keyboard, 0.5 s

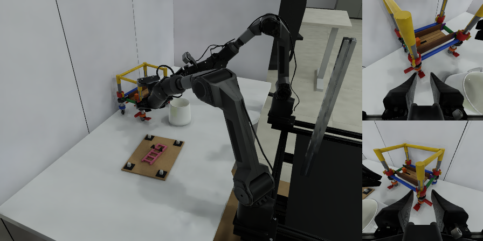R -37 521 1132, -92 40 -2, -1 1 100, 41. L -123 556 952, -32 71 63, 89 0 46, 31. Camera 643, 0 55 84, 100 0 0

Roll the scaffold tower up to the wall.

R> f1 L> a1 r11 w2 q7 z10
